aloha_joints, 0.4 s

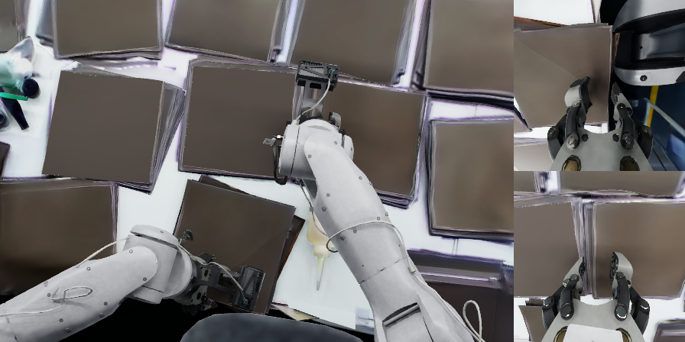R joints -40 -91 40 -55 -59 39 59, 551 -22 40, 45 1 -89, 3 -100 1, 46. L joints 75 -50 -43 -114 64 -45 -61, 224 97 26, -4 -38 -93, -100 9 1, 36. Camera 190 16 1284, 20 4 -98, 19 -98 0
[1.315, -0.871, -0.748, -1.989, 1.110, -0.784, -1.060, 0.30, -0.691, -1.590, 0.705, -0.962, -1.032, 0.675, 1.028, 0.38]

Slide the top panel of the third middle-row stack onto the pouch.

[1.262, -0.836, -0.684, -1.989, 1.095, -0.741, -1.030, 0.40, -0.693, -1.608, 0.716, -0.916, -1.022, 0.661, 0.992, 0.40]
